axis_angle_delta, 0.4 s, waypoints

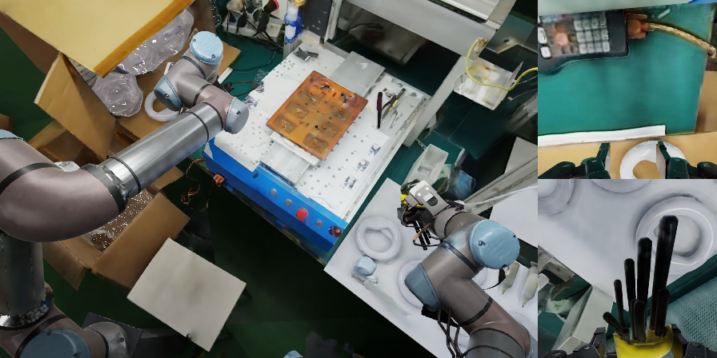R 571 -390 178, 52 14 -84, -40 91 -9, 65. L 760 306 134, 16 34 -93, -90 43 1, 49. Camera 186 -100 994, 39 11 -91, 28 -96 0

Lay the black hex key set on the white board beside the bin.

right position: -3.0 -0.6 -1.8; rotation: 0.10 -0.10 0.99 3.6; gripper: 2.5
left position: 0.0 0.1 0.0; rotation: 0.90 -0.42 0.04 0.1; gripper: 4.9
